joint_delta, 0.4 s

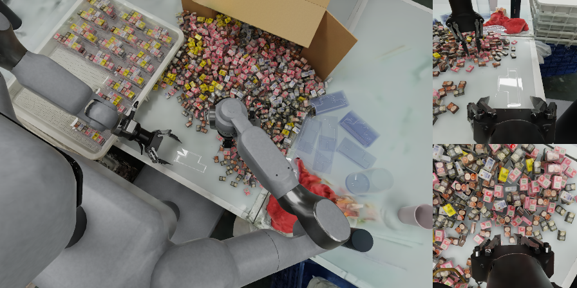R joints -6 50 -48 107 155 35 85, 374 -107 37, 1 0 -100, -87 -49 -1, 27. L joints 154 35 -60 -121 -48 -10 -5, 239 37 33, 12 -76 -64, -99 -15 0, 88. Camera 142 -197 1007, 20 12 -97, 51 -86 0

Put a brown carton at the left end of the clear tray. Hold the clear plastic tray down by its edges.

R494498499495499500492499 L505522508511496490487500
